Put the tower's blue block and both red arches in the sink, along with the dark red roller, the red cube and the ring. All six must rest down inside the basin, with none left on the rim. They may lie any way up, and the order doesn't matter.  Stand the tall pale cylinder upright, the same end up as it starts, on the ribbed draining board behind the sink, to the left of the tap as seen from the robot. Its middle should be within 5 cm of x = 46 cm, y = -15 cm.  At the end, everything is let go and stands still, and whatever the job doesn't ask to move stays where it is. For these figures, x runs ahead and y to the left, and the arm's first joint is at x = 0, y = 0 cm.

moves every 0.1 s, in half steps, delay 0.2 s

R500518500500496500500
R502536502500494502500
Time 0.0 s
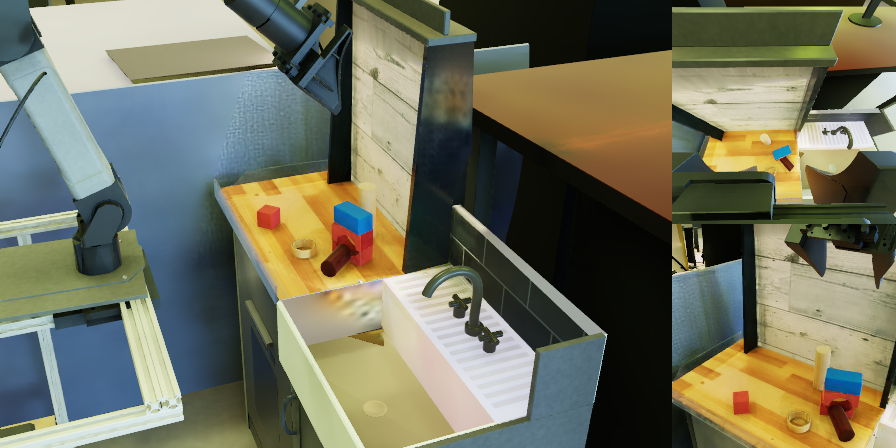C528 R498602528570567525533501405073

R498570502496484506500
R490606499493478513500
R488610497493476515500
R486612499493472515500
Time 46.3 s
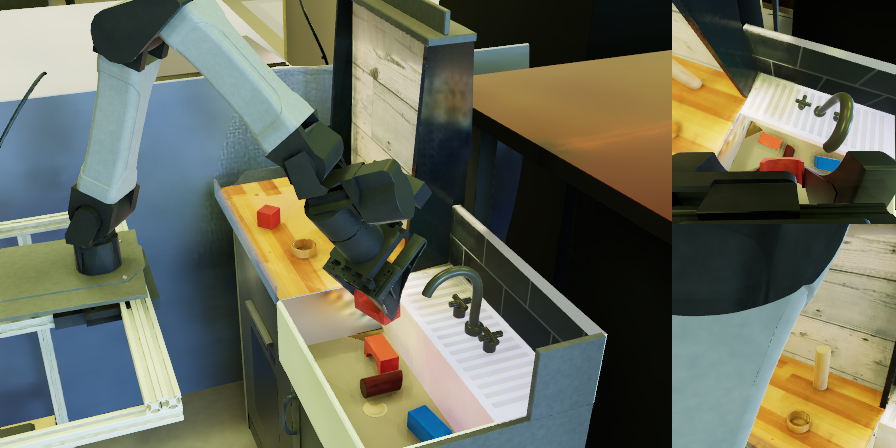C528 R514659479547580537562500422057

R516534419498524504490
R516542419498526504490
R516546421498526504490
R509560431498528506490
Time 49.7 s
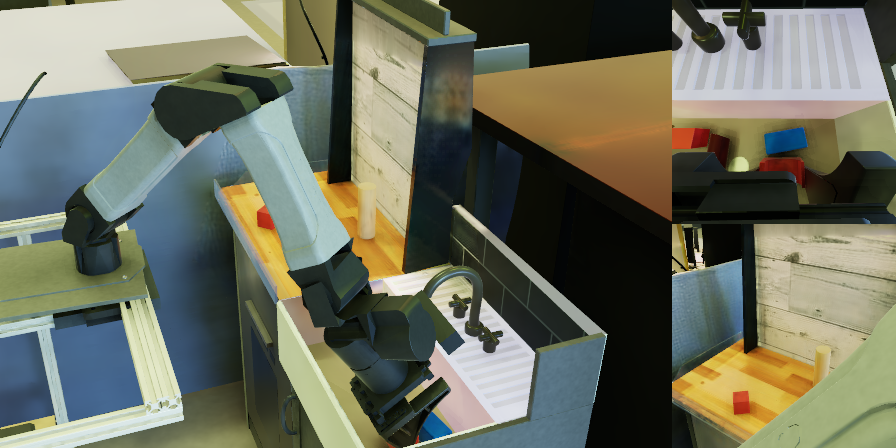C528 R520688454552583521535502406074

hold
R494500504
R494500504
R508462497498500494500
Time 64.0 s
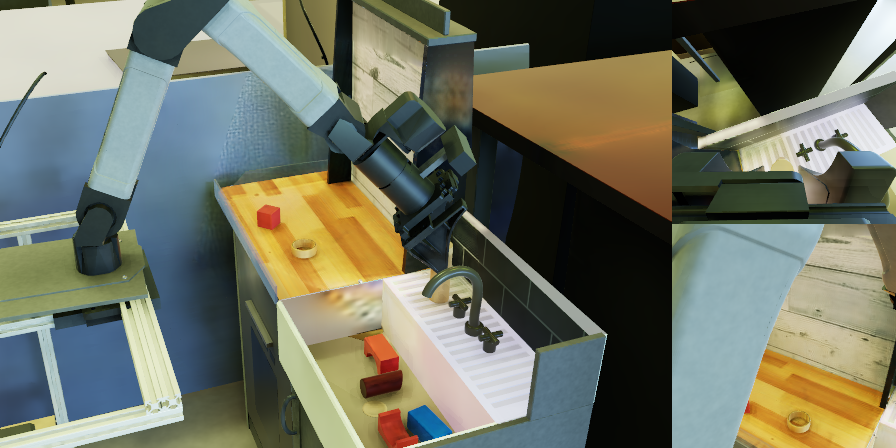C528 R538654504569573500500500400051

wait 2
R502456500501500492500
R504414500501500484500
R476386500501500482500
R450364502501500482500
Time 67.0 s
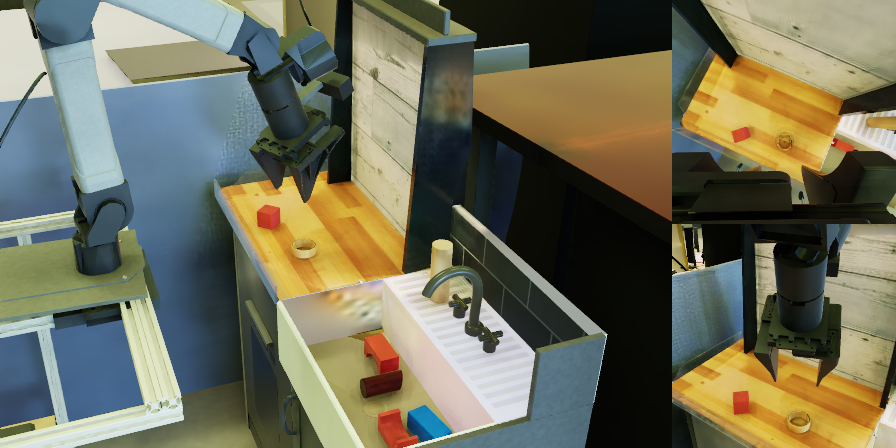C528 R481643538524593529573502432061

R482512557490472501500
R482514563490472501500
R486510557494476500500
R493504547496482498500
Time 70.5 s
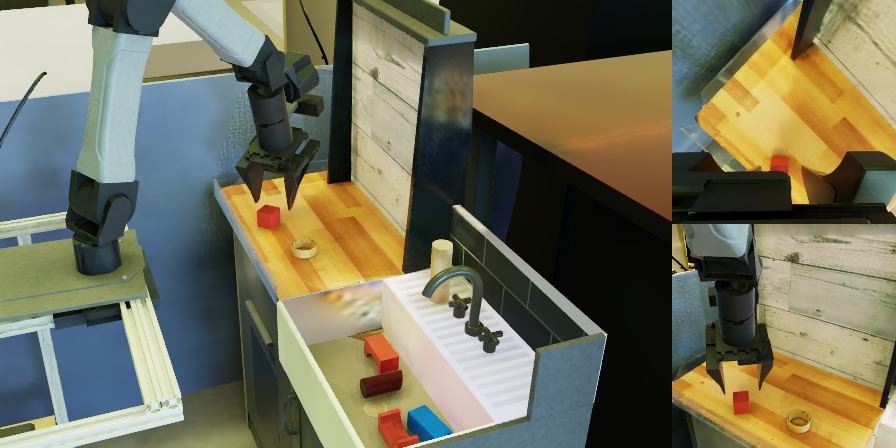C528 R474661563511596525591501458061

R485536483494502504500
R485534481494502504500
R483530481494502504500
R483524481494502504500
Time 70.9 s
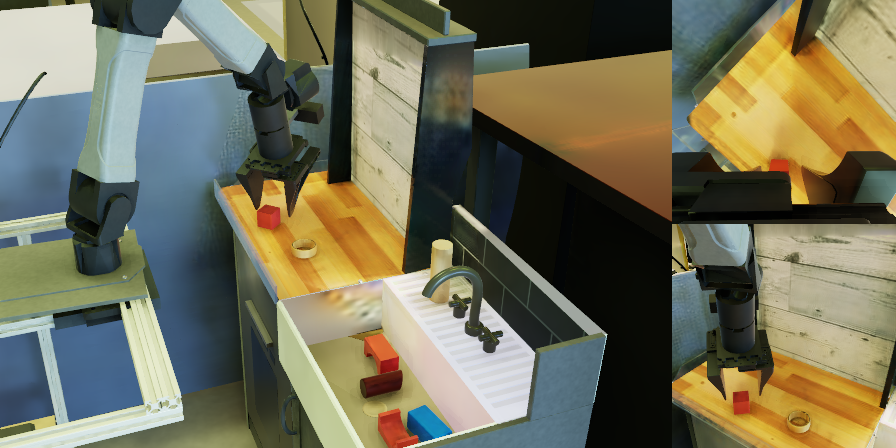C528 R474664563511596524591500458061

R483520483496502504500
R485518485496502504500
R483518483496502504500
R485518483496502504500
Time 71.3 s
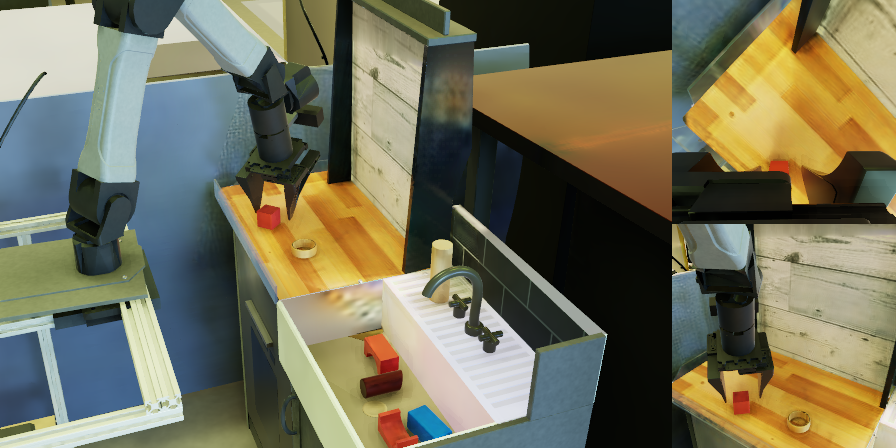C528 R474665563511596524591500458061

R487514487
R494508494
R498504498
hold
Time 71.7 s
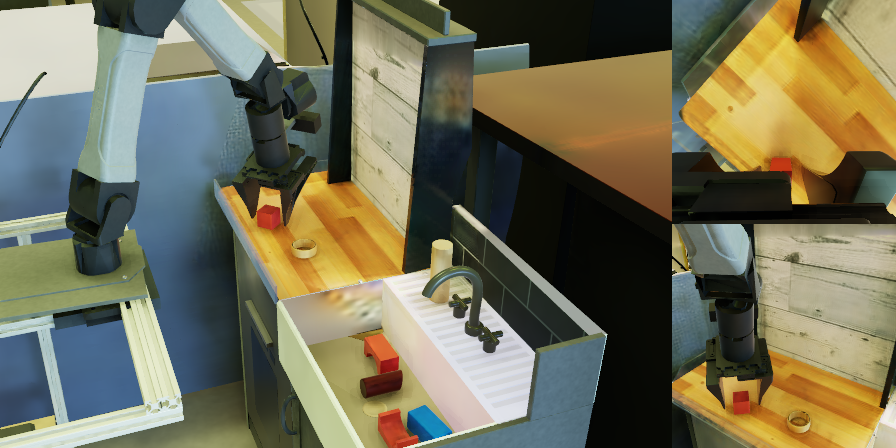C528 R472666561510597523590501457061

hold
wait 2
R500500500500500500460
R500500500500498500460
R500500500500498500460
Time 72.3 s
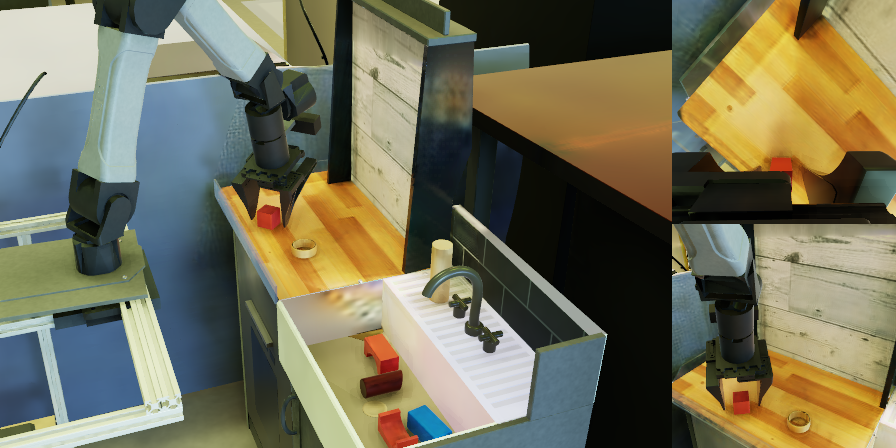C528 R472667560510597522590501457047

R500500500500500500474
R500500500500500500475
R500500500500500500475
R500500500500500500475
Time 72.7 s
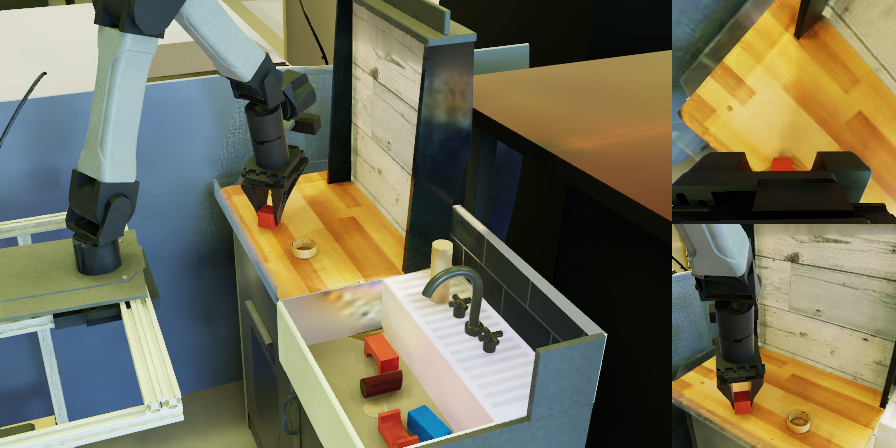C528 R472667561510597522590501457026

R504458506508500493490
R509418511515500487490
R514398497515502487490
R519394489513506487490
R527424462507512491490
R542446443508520493490
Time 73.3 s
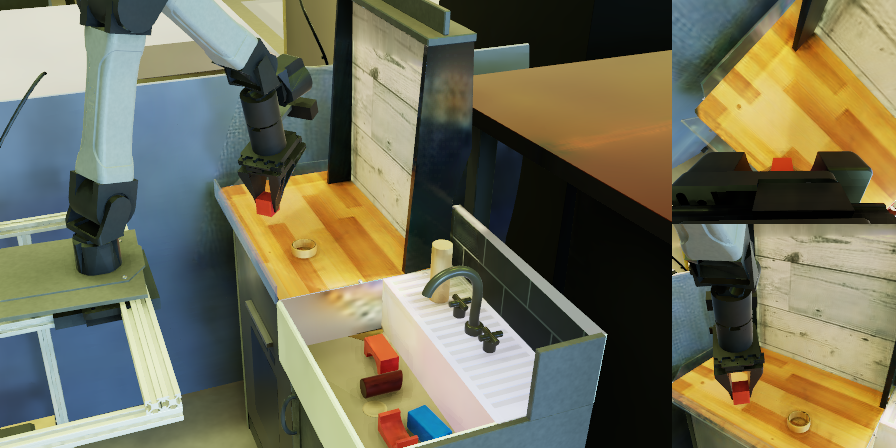C528 R471657559512596525590500457026

R548456440508520493490
R541472431504520496490
R533486426502518498490
R532494418502522498490
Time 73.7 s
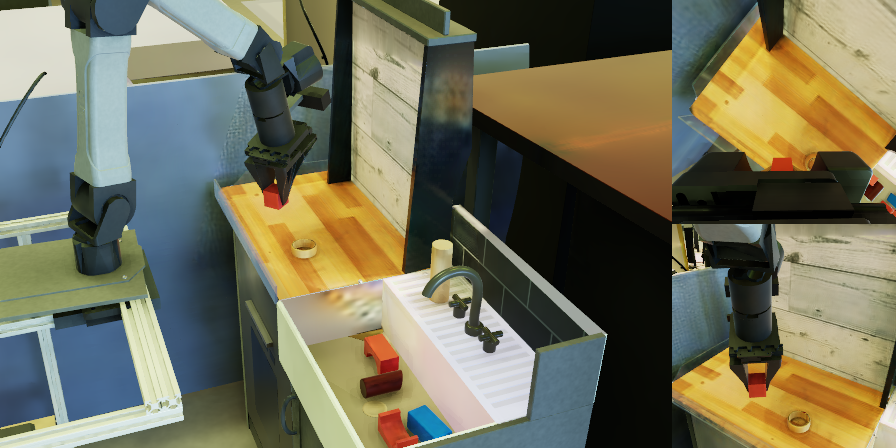C528 R478653550517596524584499446026

R524488444504514498490
R526488448504514496490
R532490444504518496490
R537496425504524496490
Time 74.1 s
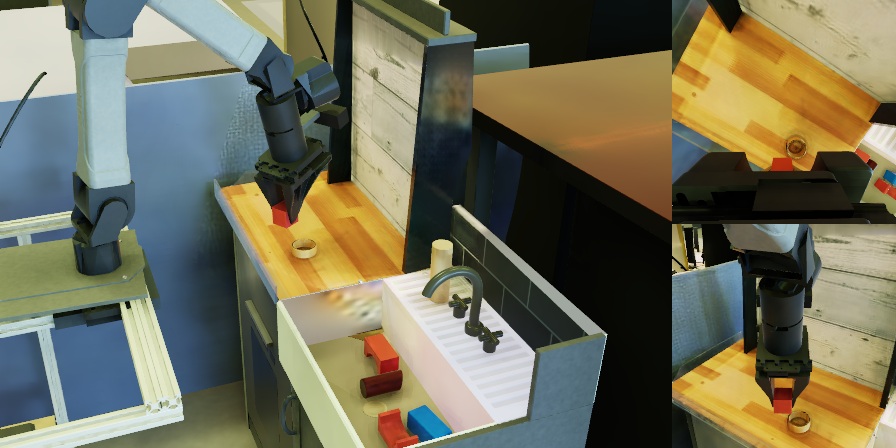C528 R481655539517596520577499437026

R528492448504516496490
R526498448504516498490
R528504442504518498490
R533514424504524500490
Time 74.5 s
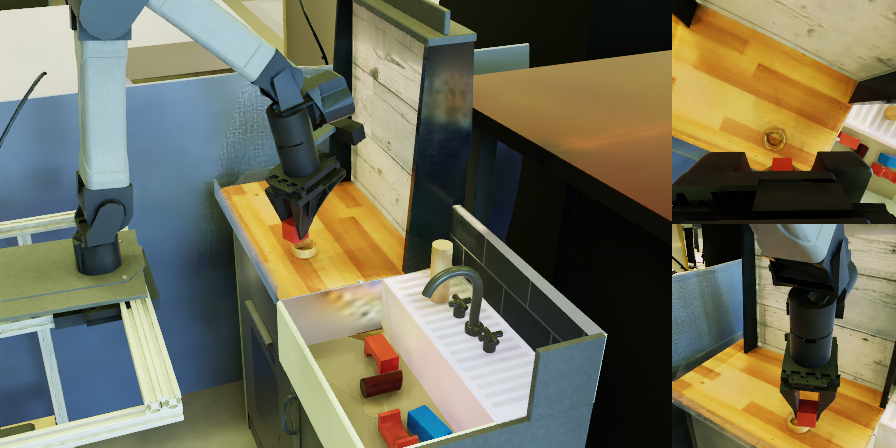C528 R485656529519597517569499428026

R520512444502516502490
R514520449502516502490
R518524443502518502490
R523530426502524504490
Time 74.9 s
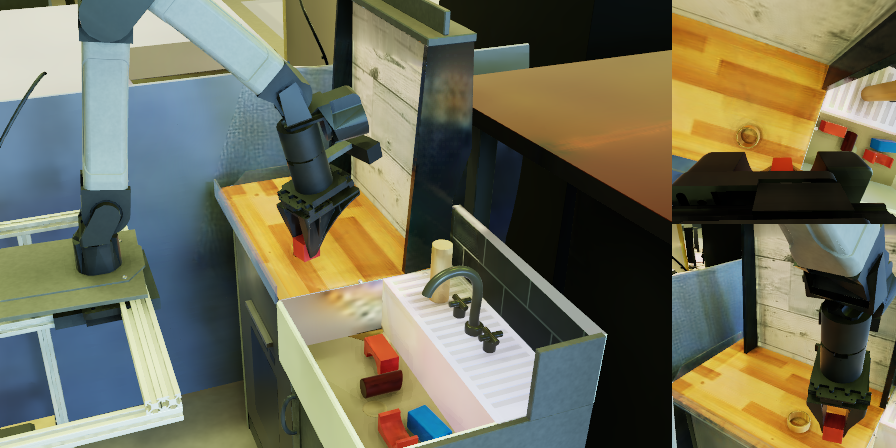C528 R490658519522596515559499419026

R514522445502516504490
R515524451502514502490
R520528446502516500490
R521538430502520502490
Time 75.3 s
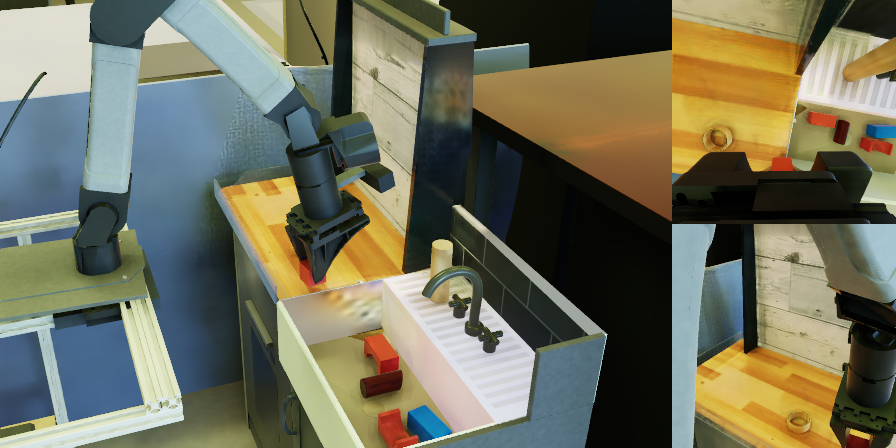C528 R492663509522597512549499413026

R512528449502514502490
R515532455502510500490
R519540457504510498490
R516552449502512500490
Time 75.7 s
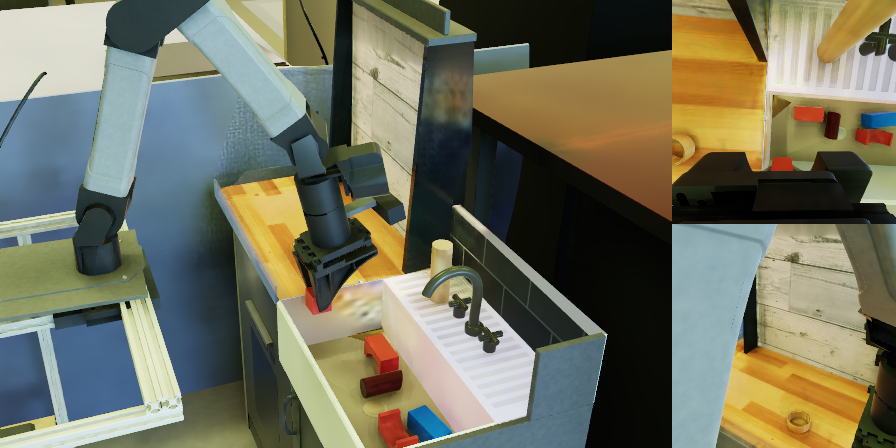C528 R495670500522597509540500408026

R509540459502510502490
R506534475
R511532485
R509532485
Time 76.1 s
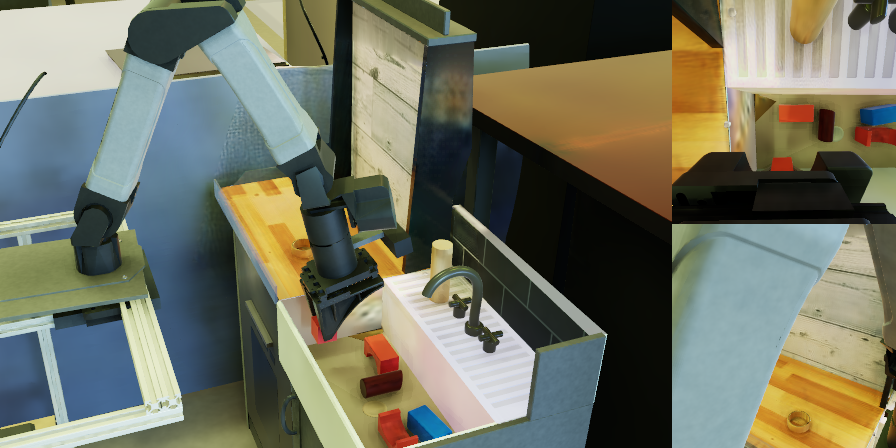C528 R496678494521597508534500406026

R503530488
R503522488
R503518490
R503516490
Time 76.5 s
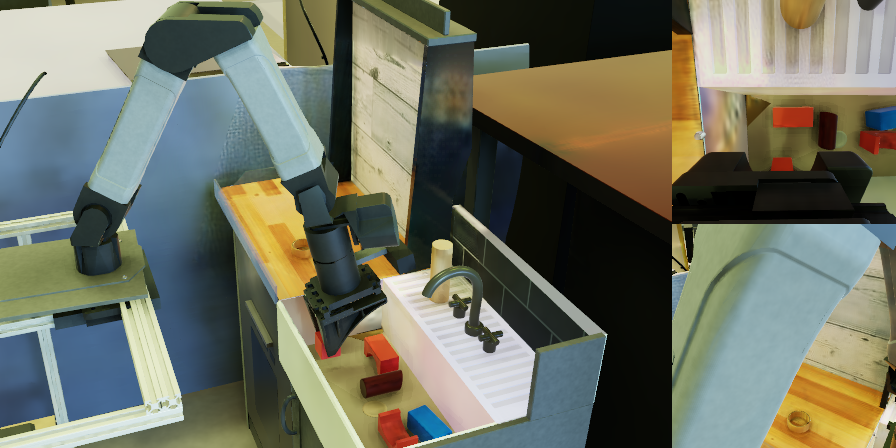C528 R497684493521597507534500406026

R503516492
R503514492
R503514492
R503508492
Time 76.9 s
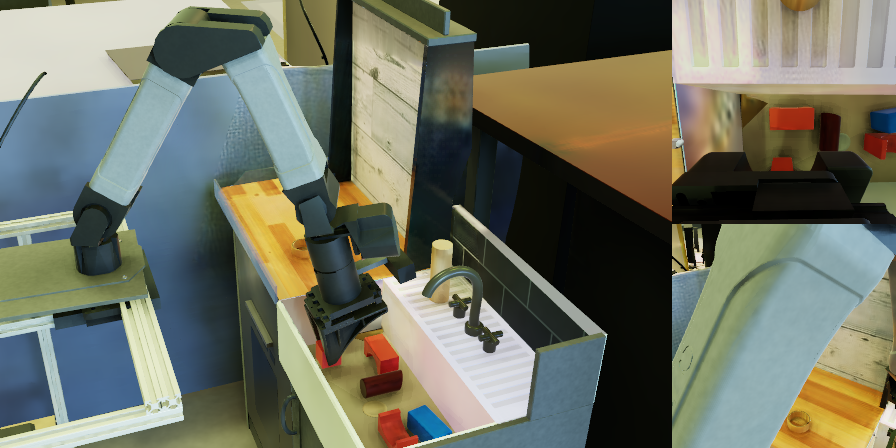C528 R497687492521597507534500406026

R504504494
R506498494
R506498496
R506498496
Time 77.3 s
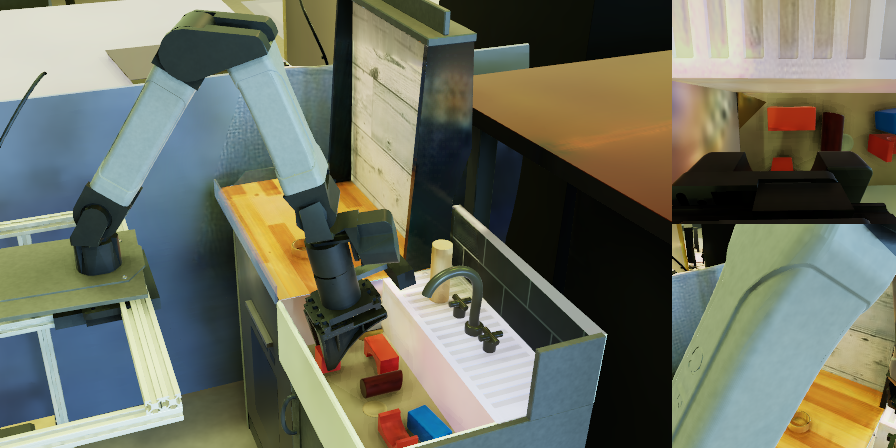C528 R497688492521597507534500406026

R506498496
R504498496
R504498498
R504498500
R504498500
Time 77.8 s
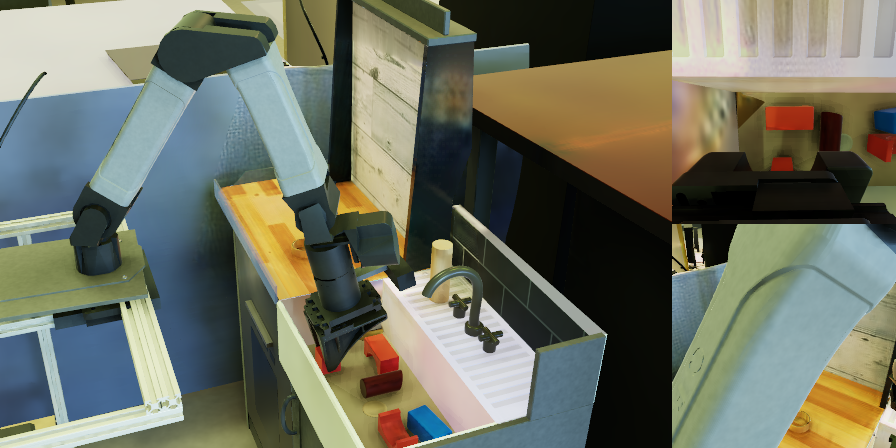C528 R497688491521597509534501406026

R504498500
R504498500
R504498498
R504498498
R504498500
R504498500
R504498500
R504498500500500498518
R504498500500500498518
R504498500500500498517
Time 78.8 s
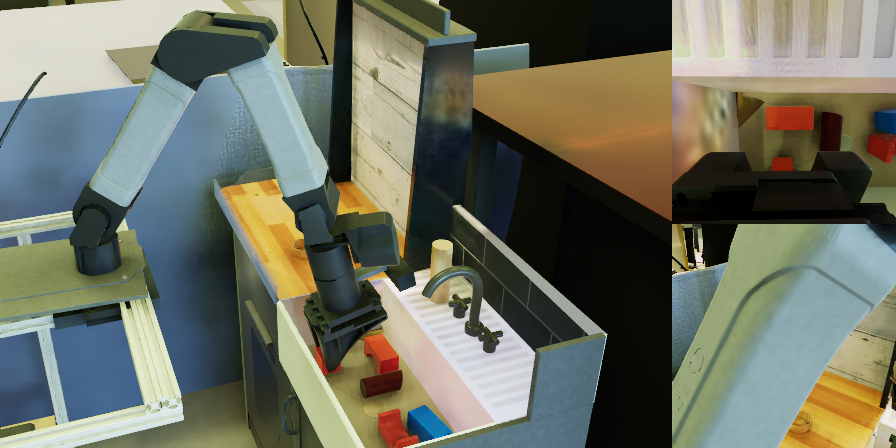C528 R497688491522597509534501406026

hold
hold
hold
hold
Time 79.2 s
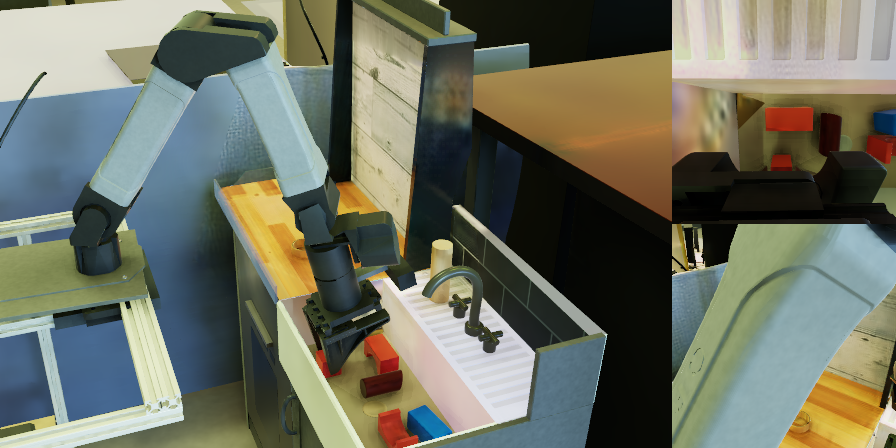C528 R497688491522597509534501406043

hold
R518460499499500490500
R536422495499500480500
R522390500499500482500
R502378506499500486500
R480392529499500492500
R470408552
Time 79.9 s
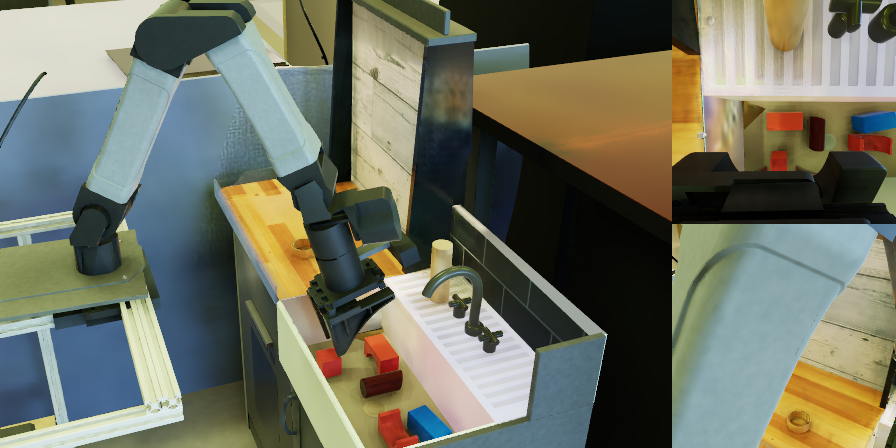C528 R499675491528596508534498406043

R463434571
R458456581
R457470573498506504500
R457478571497508508500
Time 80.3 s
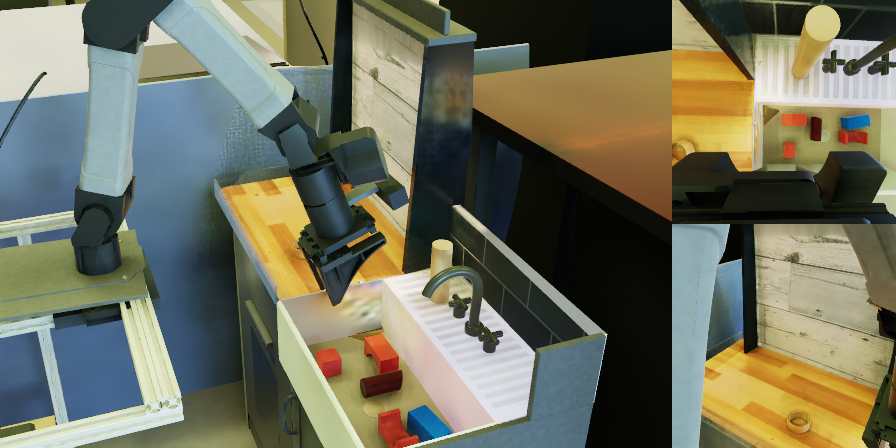C528 R497661500532594511537498407043

R461478573495510512500
R465480571495510512500
R481474574495510508529
R493472575496510506529
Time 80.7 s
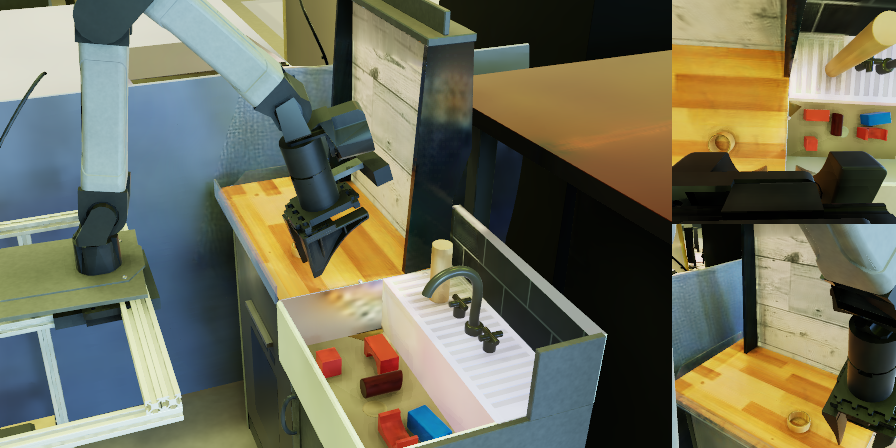C528 R489659513523597510538500408043

R493476573497510508516
R496490550496510506500
R493496541494510506500
R490496535494508506500
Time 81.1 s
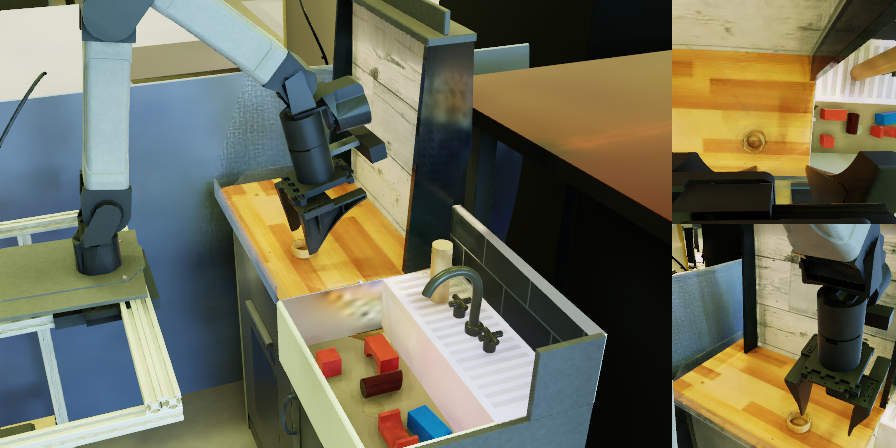C528 R488655525520598510537501407072

R493496539494506504500
R496496534496506504500
R496496526494506504500
R496498522494504504500
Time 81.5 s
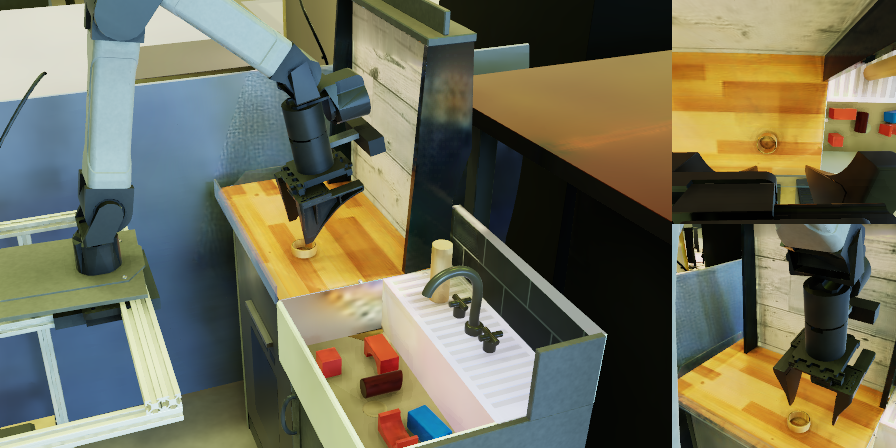C528 R487654530517598508536502407072

R496498522494504502500
R495498520496504502500
R495498518496504502500
R495498516494502502500
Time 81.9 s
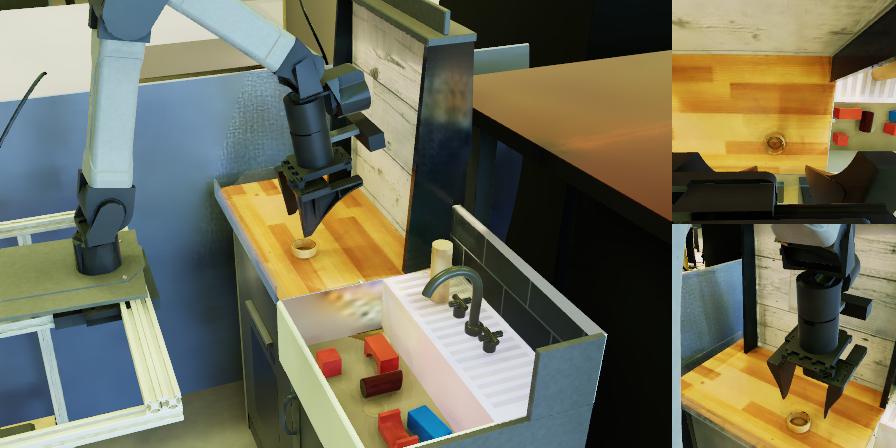C528 R486653533515599508535502406072

R497500512
R499502508
R498502504
hold
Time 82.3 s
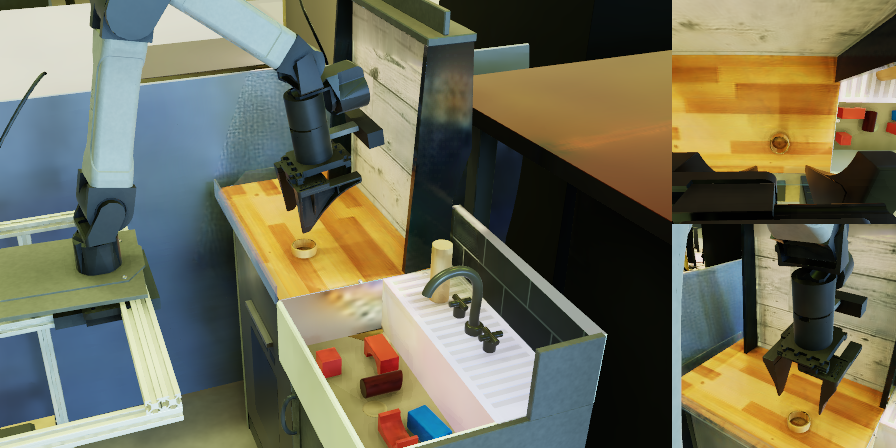C528 R486653535514599508535502406072

hold
hold
hold
hold
hold
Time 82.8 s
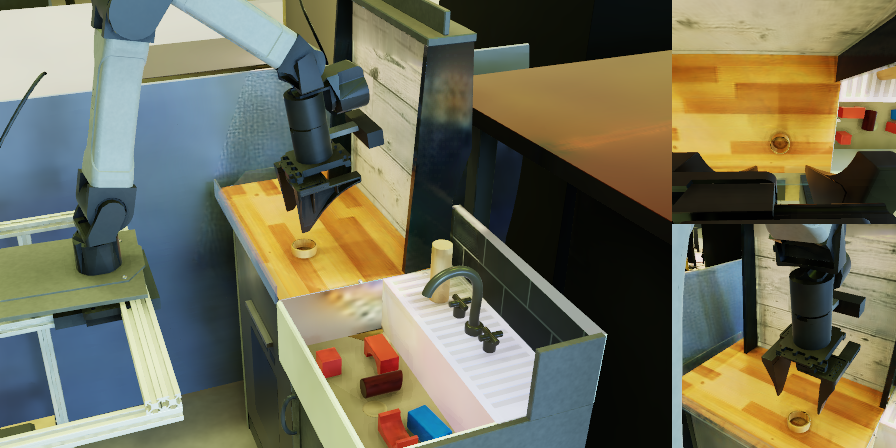C528 R486653535514599506535501406072

hold
hold
R513520509
R521538517
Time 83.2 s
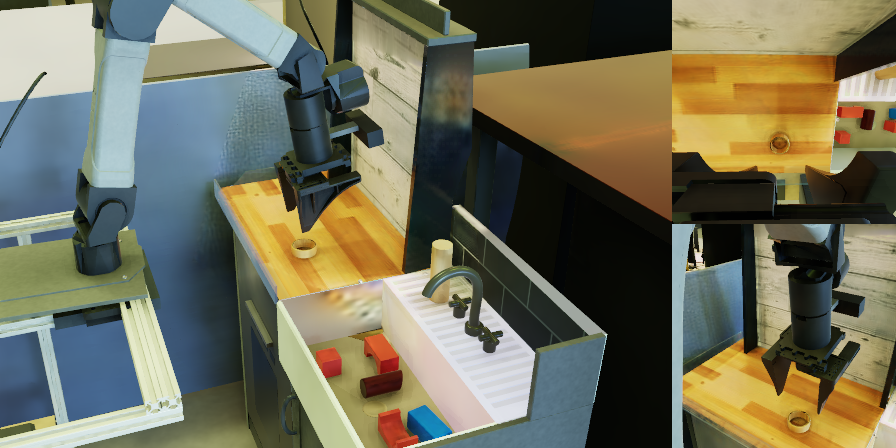C528 R486653535514599505534500406072

R523544516
R513540509
R508532505
R504528502
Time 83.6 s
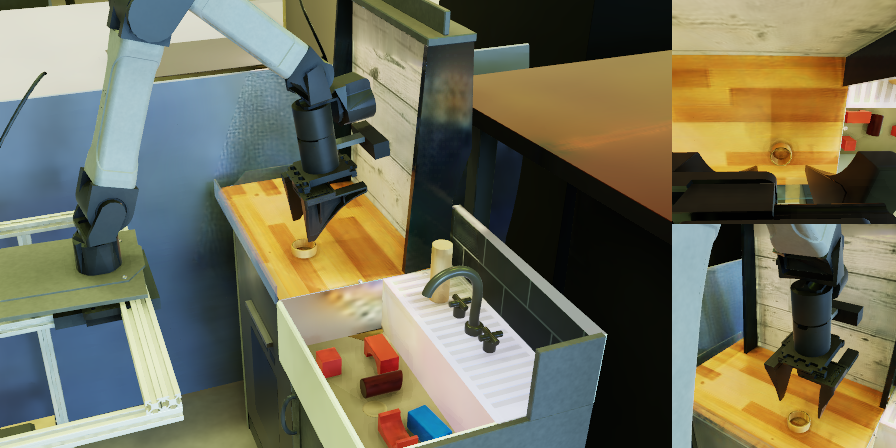C528 R488660537513599504534500406072

R496528498
R490530495
R485532491
R481534489
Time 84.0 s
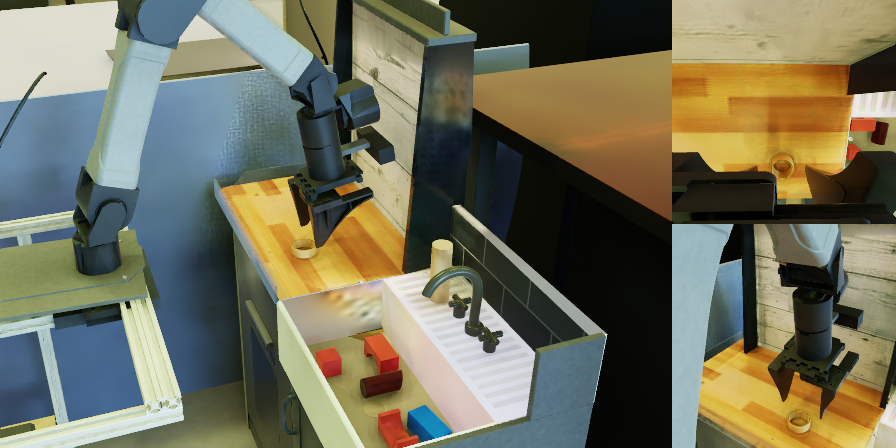C528 R491662539516598506534500406072

R479534487498502506500
R479532487498500506500
R479526487
R481520489
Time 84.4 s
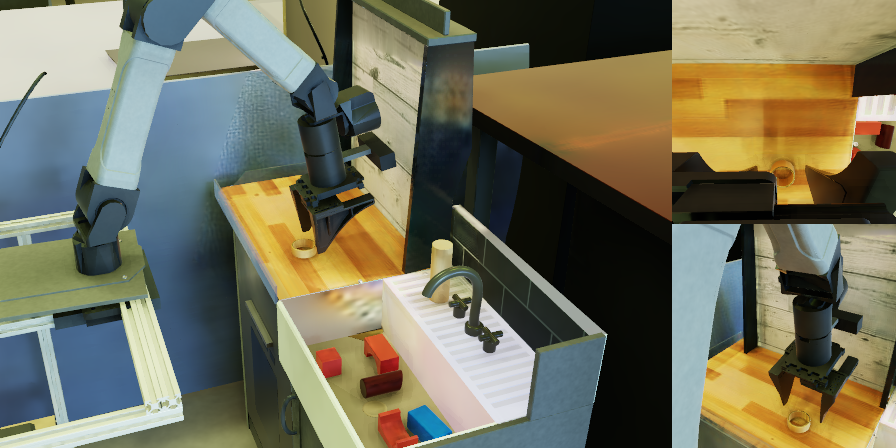C528 R491665539517598506534500406072

R481516489
R483514489
R483514489
R483514489
R485512491
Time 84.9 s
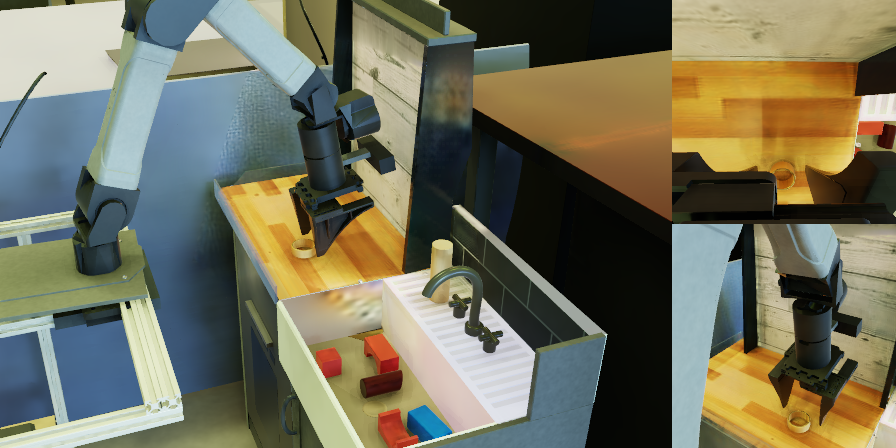C528 R491666539516599506534500406072

R492508495
R496504498
hold
hold
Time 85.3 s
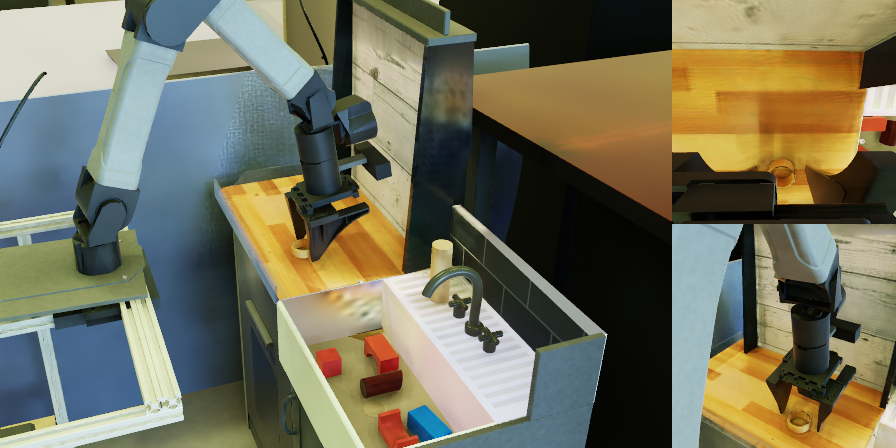C528 R489667538514599505534500406072

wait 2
R494500496
R490500495
R488498495
R490496495
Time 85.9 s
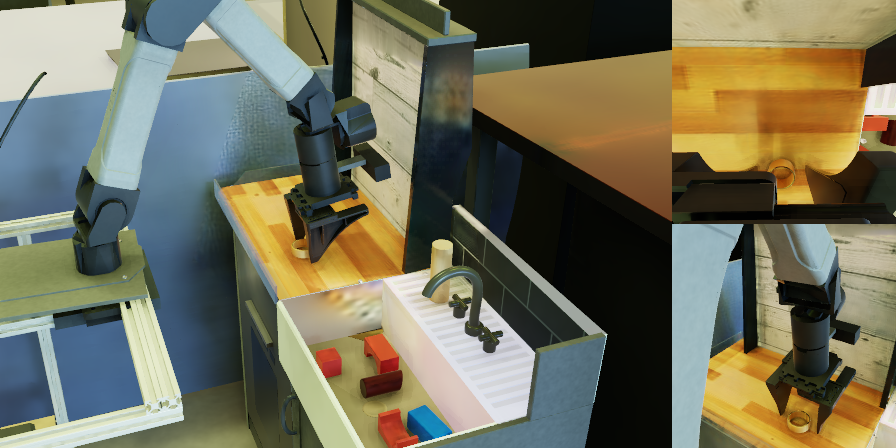C528 R489668537514599505534500406072

R490496495
R490496495
R490496497
R490496497
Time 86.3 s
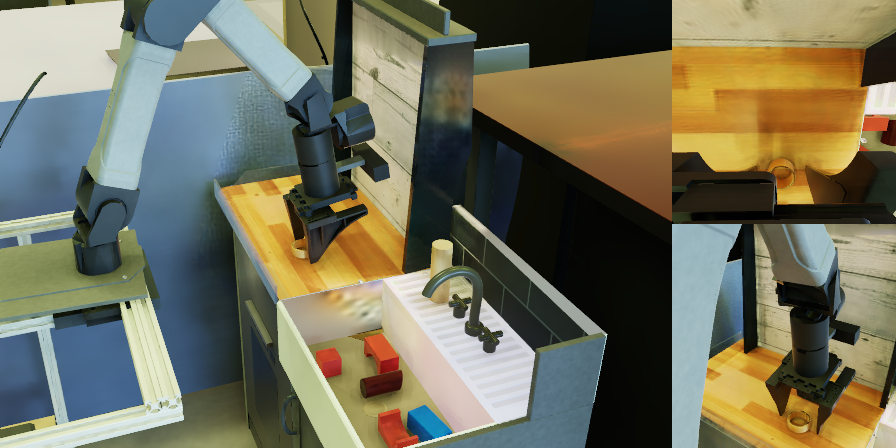C528 R489668537515599505534500406072

R492496497
R494496496
R494496496
R496496498
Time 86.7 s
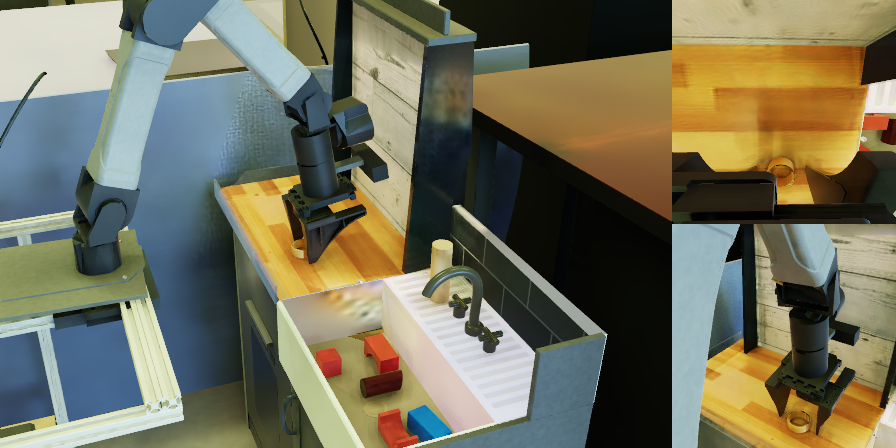C528 R488668537515599505534500406072

hold
hold
R502496502
R504496502
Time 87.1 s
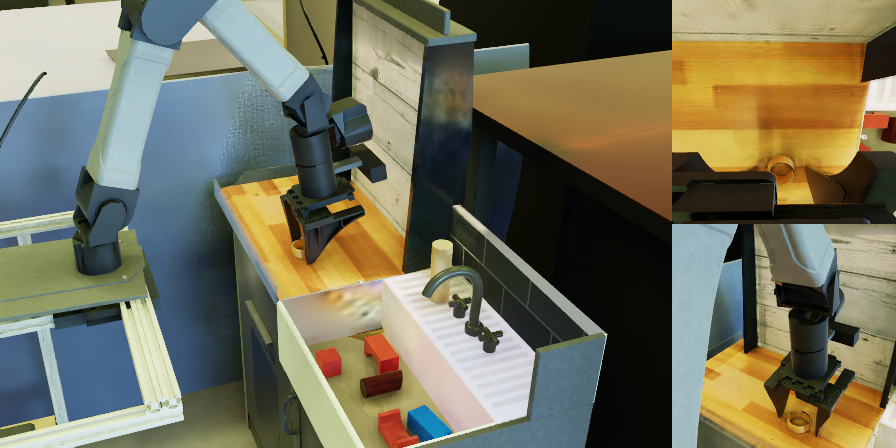C528 R487668537514599505534500406072

R506496502
R506496504
R506496504
R506496504502500498460
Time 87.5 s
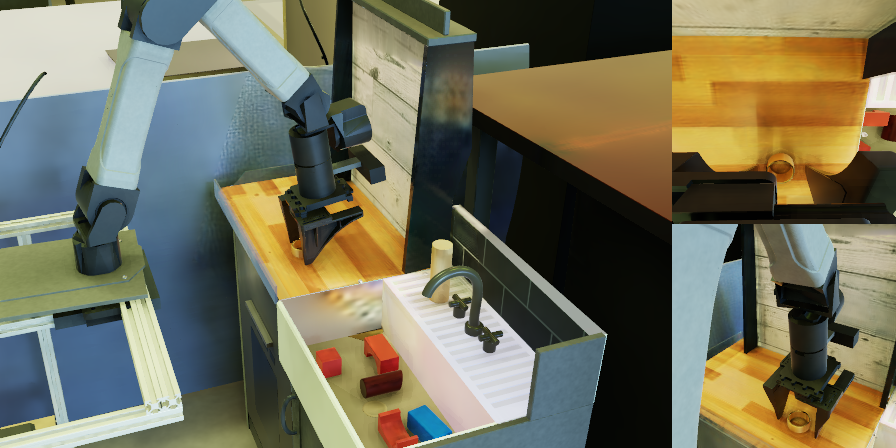C528 R486668536513599505534500406072

R506496504502500498460
R506496504502500498460
R506496504502500498463
R506496504502500498465
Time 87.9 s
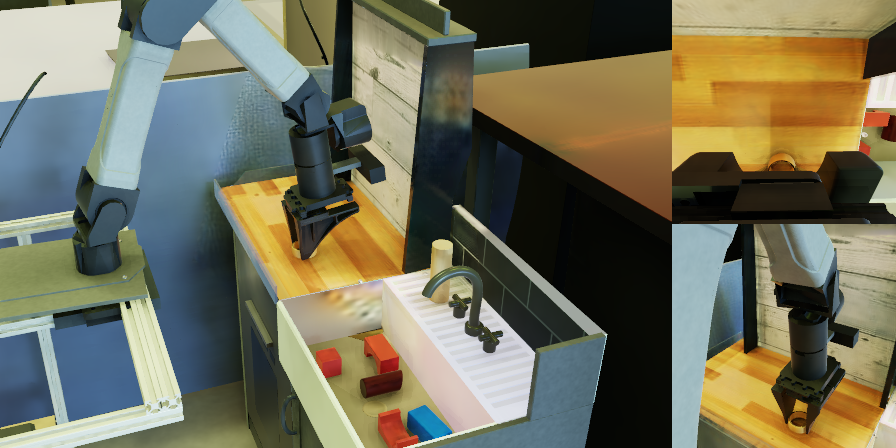C528 R486668536513599505534500406036

R504496504502500498465
R504496504500500498465
R513456507505502488490
R519416509510502477490
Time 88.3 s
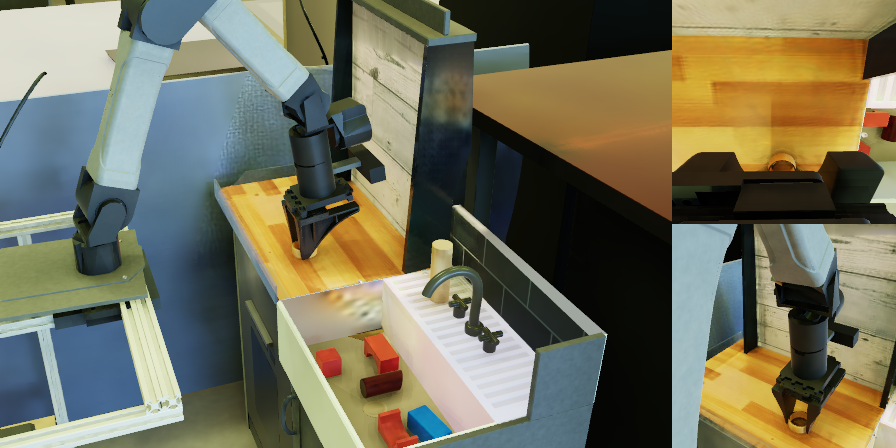C528 R487668536513599505534500406036

R518408495509506481490
R506428475503512492490
R504466448498520502490
R517480427498528502490
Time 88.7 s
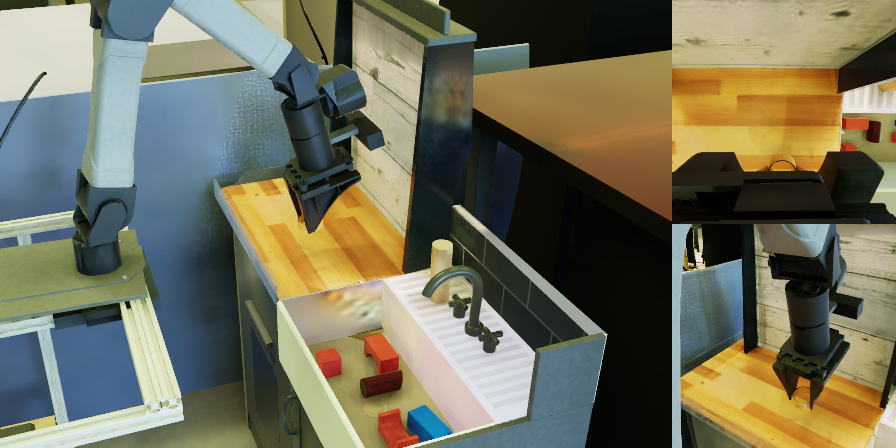C528 R488654537523597510534501406036

R523482426500528500490
R521490422500530500490
R520498420498532502490
R517502425498530504490
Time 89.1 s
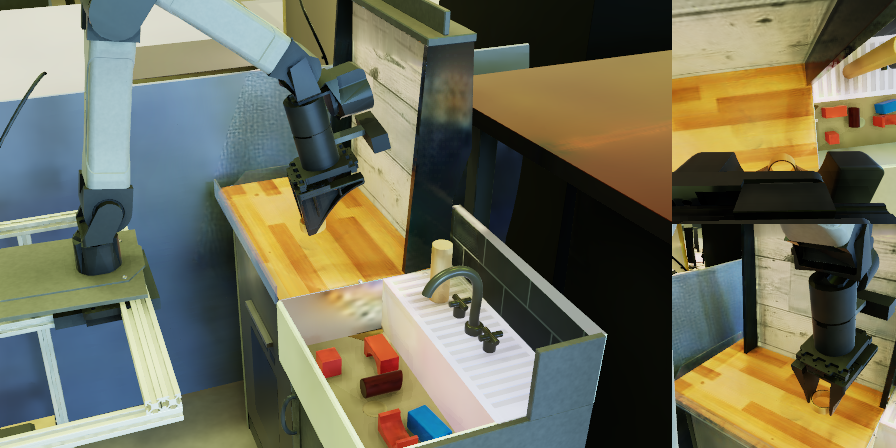C528 R491651525524597506519501402036

R515508423498532506490
R518510421498536504490
R515512435498532504490
R519516432498534506490
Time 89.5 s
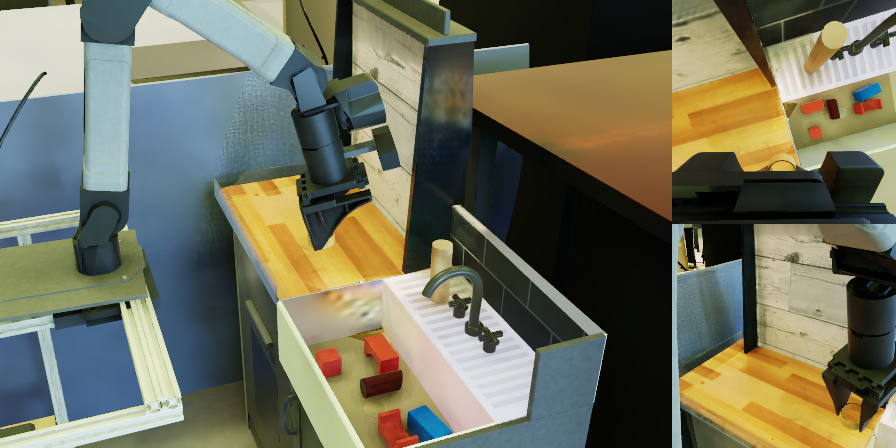C528 R494651512524597502502501400036

R523520428500538506490
R520520438500534506490
R520522436501536508490
R523522432500540506490
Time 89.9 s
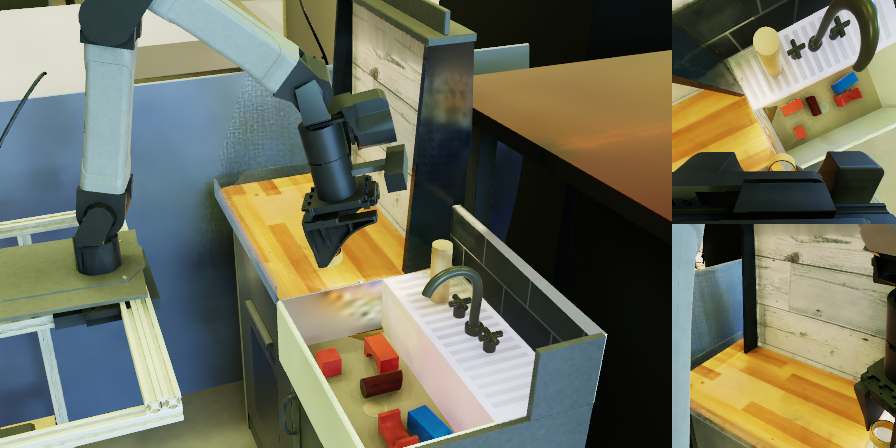C528 R496652501523597498485502401036

R520522440498534506490
R518524437499536508490
R521528430499540508490
R518524437499536508490
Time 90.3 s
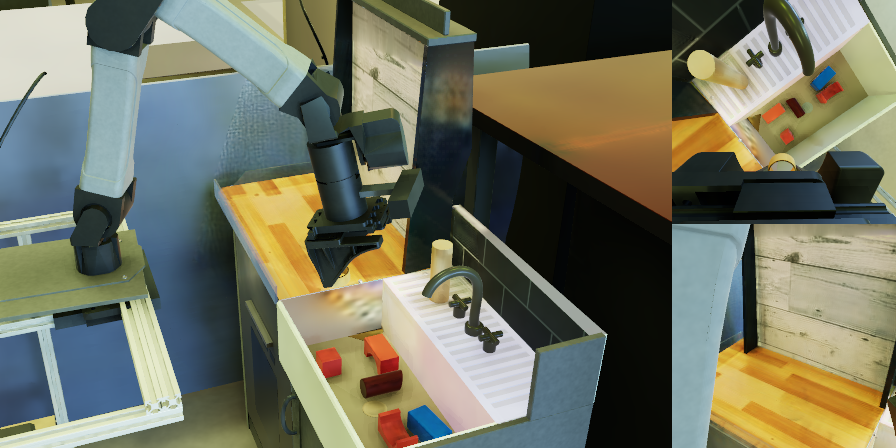C528 R499654492522598496470503405036

R515530431499538508490
R519532428499540508490
R518530437499536508490
R517538433499538508490
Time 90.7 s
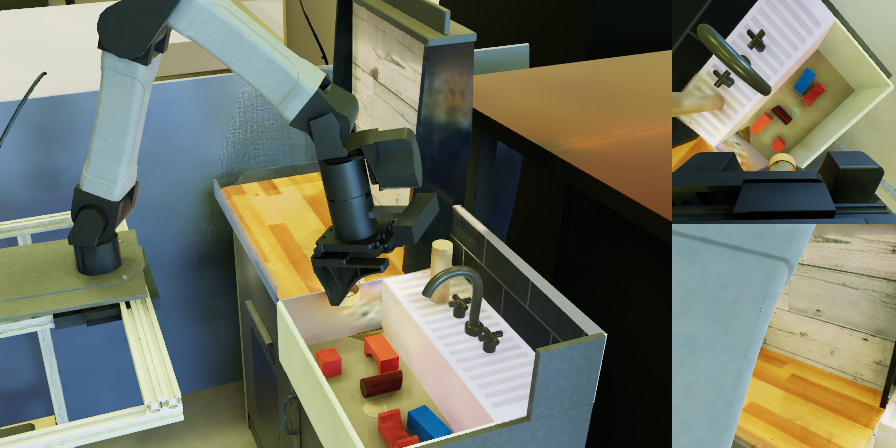C528 R503656482520598493453503412036

R521544430499540508490
R518542437499536508490
R520556442499538508490
R527568450499540508490
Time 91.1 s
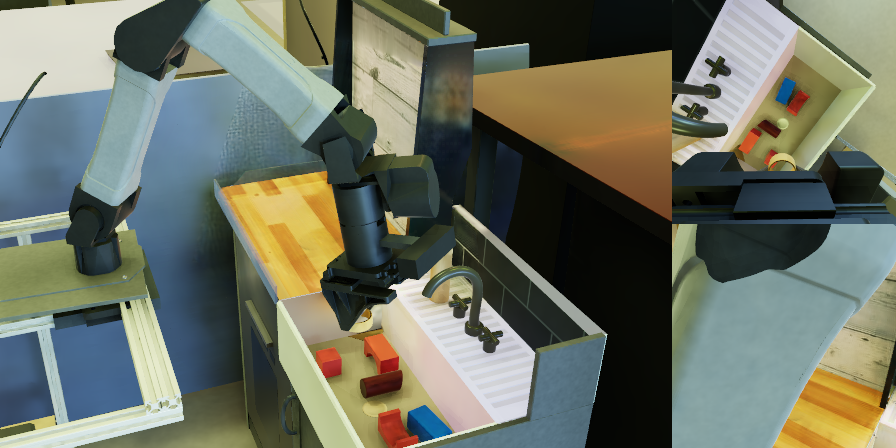C528 R506660472517598490438503421036

R521562462501534508490
R514574477501534508490
R515582487498536506490
R517590491498536506490
